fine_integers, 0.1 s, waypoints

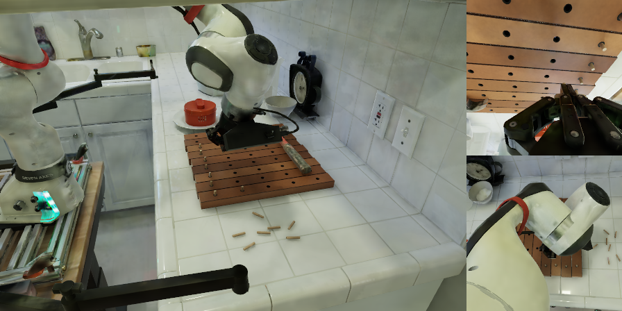R 486 -73 84, -11 49 -86, -99 -16 3, 4. Camera 344 -796 500, 19 83 -52, 97 -23 0
48596,-7270,8407,-20975,17969,6021,405

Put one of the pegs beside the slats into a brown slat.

48500,-5456,8337,-20881,16878,6823,31
